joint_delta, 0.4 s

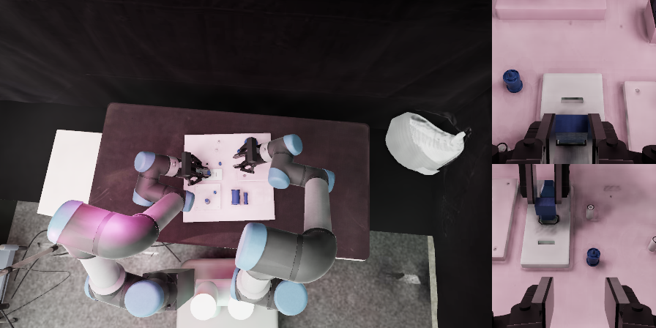R joints -194 -73 118 -119 -47 -111, 511 -66 99, -2 71 -70, 100 2 0, 31. L joints -197 -64 128 -171 -132 65, 475 71 52, 2 -70 -71, -100 -2 0, 19. Camera 140 -86 1445, 26 -1 -97, -1 -100 1

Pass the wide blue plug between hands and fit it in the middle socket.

R500500500500500500499 L500509500491500500481
